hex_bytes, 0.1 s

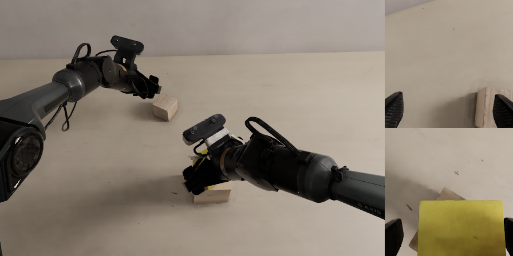R 35 566 288, -28 87 41, 83 0 56, 95. L -138 586 541, 23 78 58, 93 0 -37, 85. Camera 684, 0 83 56, 100 0 0

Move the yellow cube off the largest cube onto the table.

7FE7FB7FC8008008000A27F47FB80280080080024F
